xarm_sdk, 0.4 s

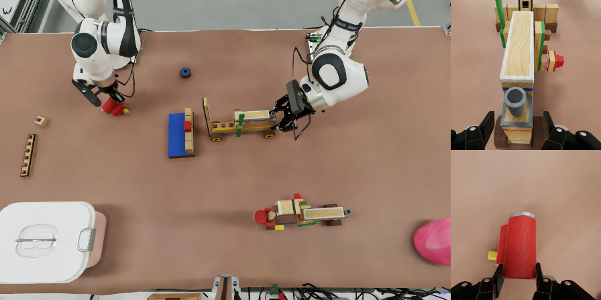R 270 -460 83, -13 -21 -97, -67 -70 24, 43. L 392 196 92, 7 -71 -70, -100 -8 -1, 64. Camera 830 28 933, -35 -2 -94, 0 100 -2
right.set_servo_cartesian([270.3, -459.9, 82.8, 166.0, -3.3, -43.2])
right.set_gripper_position(406)
left.set_servo_cartesian([392.0, 195.8, 92.4, -179.1, -45.2, -86.0])
left.set_gripper_position(606)

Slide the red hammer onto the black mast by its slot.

right.set_servo_cartesian([270.5, -462.0, 83.8, 165.8, -3.8, -43.2])
right.set_gripper_position(28)
left.set_servo_cartesian([391.8, 195.6, 92.4, -179.1, -45.2, -86.0])
left.set_gripper_position(600)
